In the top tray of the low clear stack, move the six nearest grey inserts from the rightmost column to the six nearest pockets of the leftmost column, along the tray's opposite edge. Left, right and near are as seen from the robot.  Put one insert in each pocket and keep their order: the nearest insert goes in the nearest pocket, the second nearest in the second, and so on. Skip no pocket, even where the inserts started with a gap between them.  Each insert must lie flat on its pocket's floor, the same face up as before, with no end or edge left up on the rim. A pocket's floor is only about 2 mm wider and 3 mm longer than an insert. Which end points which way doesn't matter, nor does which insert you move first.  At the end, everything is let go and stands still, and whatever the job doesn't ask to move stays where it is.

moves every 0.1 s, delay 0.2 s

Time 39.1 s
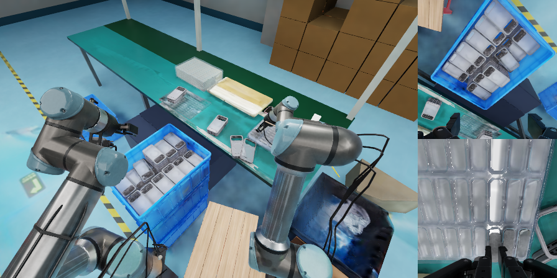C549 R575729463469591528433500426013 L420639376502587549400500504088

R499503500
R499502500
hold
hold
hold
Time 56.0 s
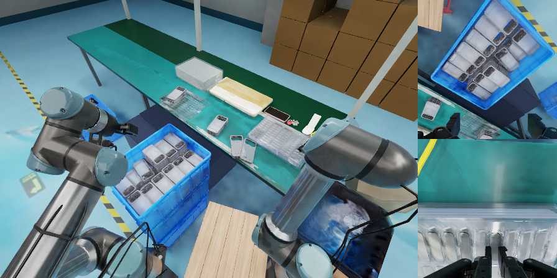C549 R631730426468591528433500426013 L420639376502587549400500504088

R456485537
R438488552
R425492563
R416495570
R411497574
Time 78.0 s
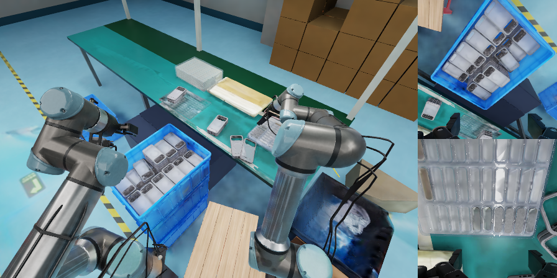C549 R579714469470591530433503426087 L420639376502587549400500504088

hold
hold
hold
hold
hold
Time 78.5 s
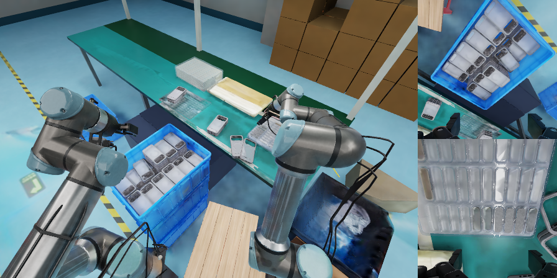C549 R579714469470591530433503426087 L420639376502587549400500504088

done
